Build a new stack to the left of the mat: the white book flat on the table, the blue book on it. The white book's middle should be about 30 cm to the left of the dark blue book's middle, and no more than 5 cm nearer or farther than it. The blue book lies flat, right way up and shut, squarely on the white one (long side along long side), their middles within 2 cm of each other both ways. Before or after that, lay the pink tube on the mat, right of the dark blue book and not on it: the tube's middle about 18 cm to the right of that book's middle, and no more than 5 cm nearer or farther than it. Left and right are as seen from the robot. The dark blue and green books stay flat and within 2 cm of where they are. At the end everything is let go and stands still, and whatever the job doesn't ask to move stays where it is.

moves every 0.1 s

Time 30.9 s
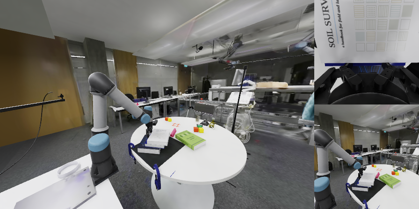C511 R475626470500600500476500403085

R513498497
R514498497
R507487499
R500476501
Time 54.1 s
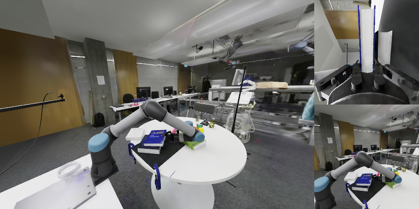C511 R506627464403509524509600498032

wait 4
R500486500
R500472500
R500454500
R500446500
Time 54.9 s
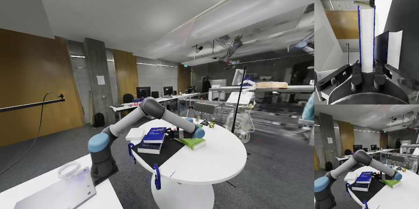C511 R506616464403509524509600498032

R500462500
R500483500
hold
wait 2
R494502510
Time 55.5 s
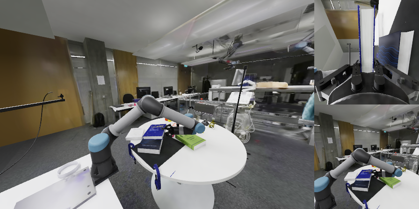C511 R505609465403509524509600498032

R475507536499497497490
R446514570497493494490
R416519595497489491490
R392521603498488490490
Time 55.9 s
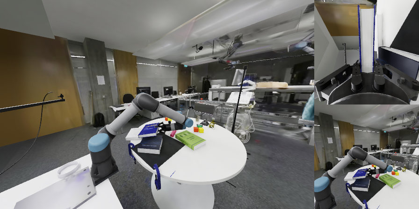C511 R485615490403517515517599496032

R425513566499493494490
R419512558500493494490
R413511551500493494490
R393512556501491494490
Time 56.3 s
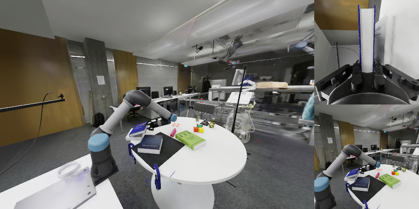C511 R452619513403525505525597498032

R428507533501494496490
R467503514501497498490
R492501503
R500500500
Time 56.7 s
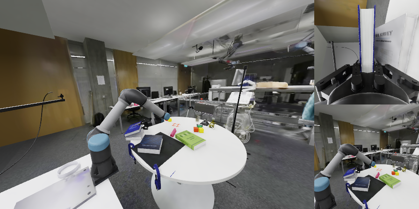C511 R439620519404528501528596500032

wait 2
R500502501
R500504501
R500505501
R500505500
R500505500
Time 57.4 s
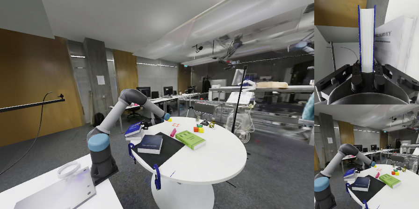C511 R439621519404528501528596500032

R500506500
R500506500
R500506500
R500506500
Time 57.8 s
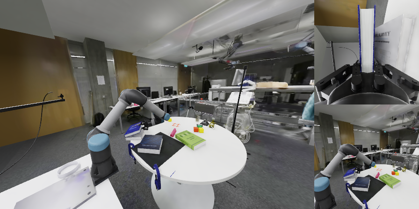C511 R439622519404528501528596500032

R500506500
R500506500
R500506500
R500506500
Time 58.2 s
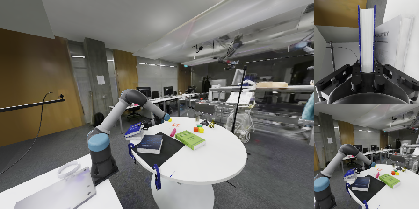C511 R439623519404528501528596500032

R499506500
R499506501
R500505500
R500504500
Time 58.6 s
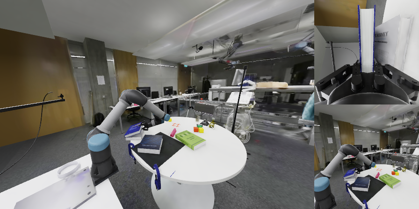C511 R439624519404528501528596500032

R500504500
R500504500
R500504500
R500502500
hold
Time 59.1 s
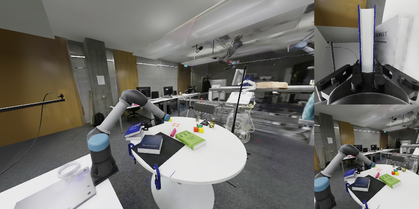C511 R439624519404528501528596500032

hold
hold
R499502500500500496540
R498503500500500491540
R497504500500500484540
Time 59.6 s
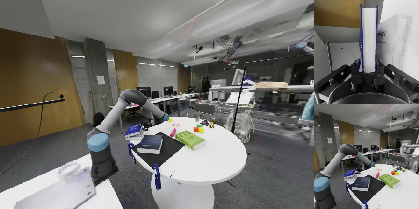C511 R439626519406534501534594499047

R497503500500500482540
R498502500500500481531
R500502500500500482519
R506500500500500488507
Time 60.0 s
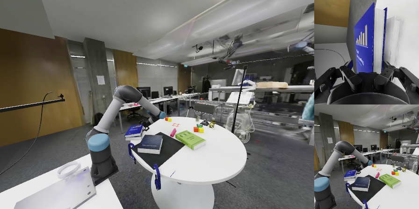C511 R438627519416554501554584499085

R512499500500500494500
R514498500
R513497499
R513495499
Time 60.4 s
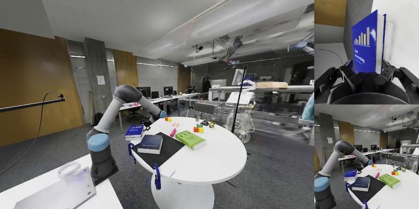C511 R443627519418557501557582499085

R513494499
R511495500
R512481500
R515466499
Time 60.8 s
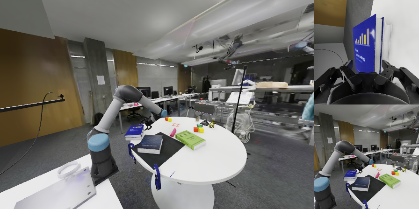C511 R447623520418557501557582499085

R512470499
R506486499
R501498500
R501498500
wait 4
R509503501500500497500
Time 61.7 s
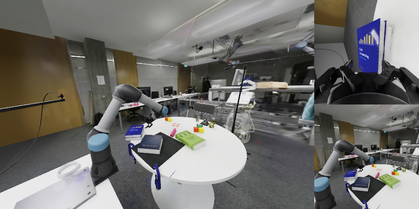C511 R449617519418557501557582499085

R534514503498500489500
R571527507495502478500
R608537510492506468500
R636537511491511461500
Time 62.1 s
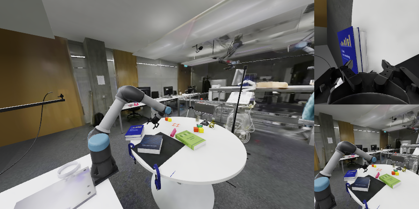C511 R477626522438579500578562492085

R652531510491516456500
R655519506492519456500
R642508502495521460500
R616499498497519468500
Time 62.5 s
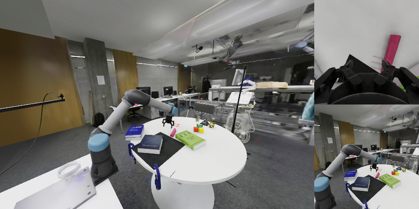C511 R530631524487599500594512467085

R573498497499514479500
R533500498499506491500
R507504499
R500505500
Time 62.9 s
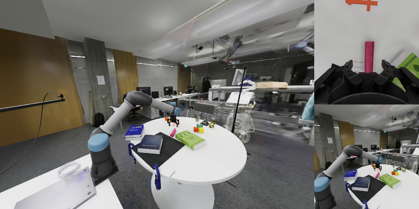C511 R544630523500600500591500459085

R500505499
R500505499
R499505499
R499504500
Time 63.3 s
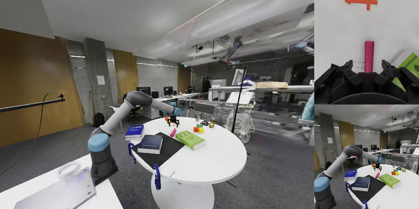C511 R544630523500600500591500459085

R499502500
hold
hold
hold
R500505499500501500469
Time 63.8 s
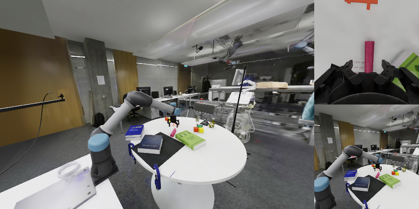C511 R544631523500600500591500459084

R501509498500502500469
R501512497500502500471
R501511497500501500487
R500509498
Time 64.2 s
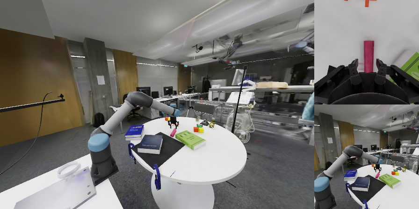C511 R544634522500600500591500458054

R501508498
R500509498
R500509498
R500508499
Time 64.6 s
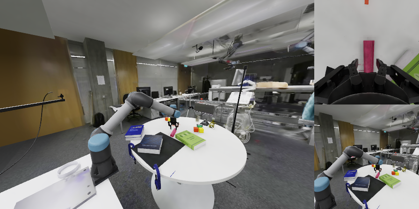C511 R544637522500600500591500458054

R500507499
R500507499
R500507499
R501506499
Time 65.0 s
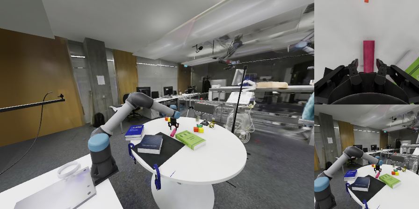C511 R544639522500600500591500458054

R500506499
R500505499
R500504499
R500504499
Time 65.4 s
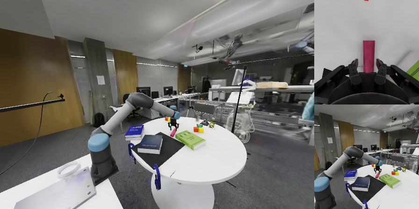C511 R544640522500600500591500458054

R500504499
R500504499
R500504499
R500504499
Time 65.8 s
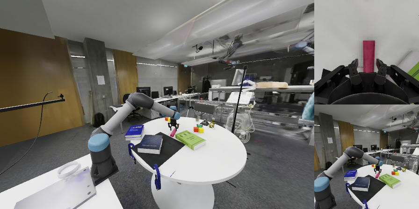C511 R544641522500600500591500458054

R500504499
R500504499
R500504499
R500504499
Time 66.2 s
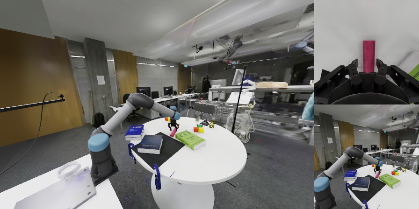C511 R544642522500600500591500458054

R500504499
R500504499
R500504499
R500503499
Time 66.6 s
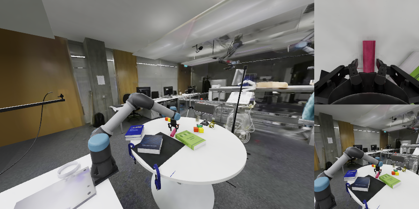C511 R544643522500600500591500458054

hold
hold
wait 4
R500500500500501500460
R500500500500501500460
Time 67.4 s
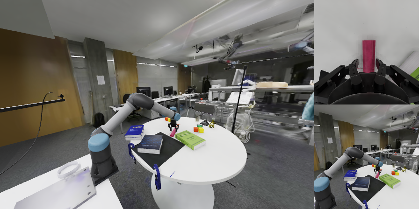C511 R544643522500600500590500457044

R500500500500501500460
R500500500500500500463
R500500500500500500473
R500500500500500500473
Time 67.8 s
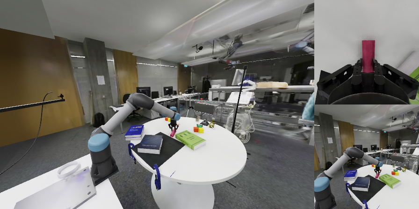C511 R544643522500600500590500457027

R500500500500500500473
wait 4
R500485500
R500470500
R500452500
R501445501
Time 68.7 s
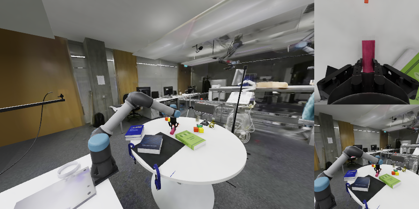C511 R544634521499600500590500457027

R502439501
R502438501
R502457501
R502478501
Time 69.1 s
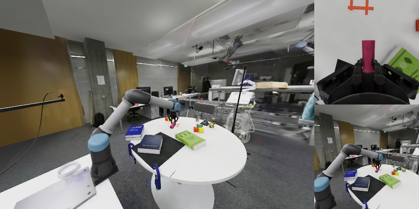C511 R544618521499600500590500457027

R502493501
R502493501
R501493501
R501495501
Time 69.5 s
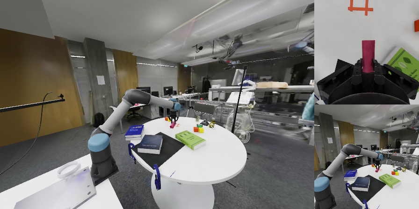C511 R544616521500600500590500457027

R501497501
hold
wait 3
R500501495
R502504483
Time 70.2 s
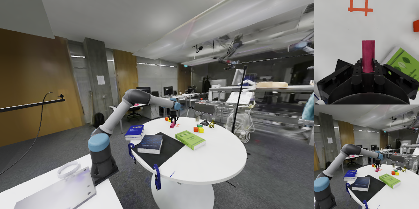C511 R544616521500600500590500457027

R504508464500498500490
R505512445500497500490
R502515429500496500490
R497517418500496500490
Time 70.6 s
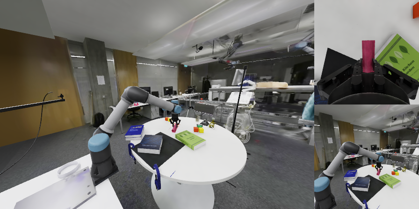C511 R545621500500600500592500460027

R488519410500495500490
R480520407500495500490
R471521408500495500490
R465520414500496500490
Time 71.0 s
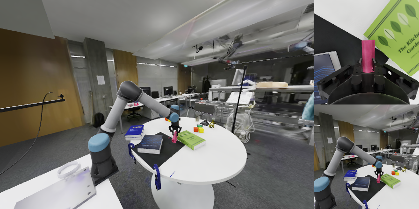C511 R538628467500600500594500466027

R459519422500496500490
R458517433500496500490
R461514446500497500490
R468511461500498500490
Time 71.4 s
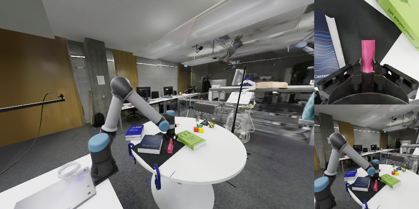C511 R523634444500600500596500471027

R479507476
R490503489
R497501497
hold
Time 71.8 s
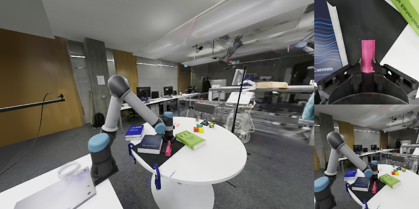C511 R519635440500600500596500471027

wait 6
R500503500
R500505500
R500507500
R500507499
R500507499
